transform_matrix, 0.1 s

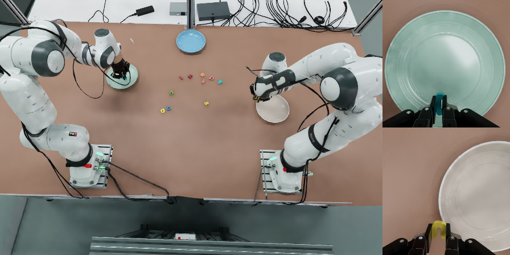R 361 -406 63, -4 -3 -100, -65 -75 5, 23. L 500 399 57, 0 -1 -100, 76 -65 1, 12. Camera -290 -19 1198, 38 0 -93, 2 -100 1
right matrix: 0.755 -0.654 -0.043 0.361 -0.656 -0.754 -0.035 -0.406 -0.010 0.054 -0.998 0.063; gripper: 0.023
left matrix: 0.646 0.764 0.002 0.500 0.764 -0.646 -0.013 0.399 -0.008 0.010 -1.000 0.057; gripper: 0.012

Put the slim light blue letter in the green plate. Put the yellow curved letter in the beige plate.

right matrix: 0.749 -0.662 -0.009 0.352 -0.662 -0.749 0.001 -0.467 -0.007 0.005 -1.000 0.057; gripper: 0.000
left matrix: 0.664 0.748 0.002 0.509 0.748 -0.664 0.003 0.397 0.004 0.000 -1.000 0.031; gripper: 0.000
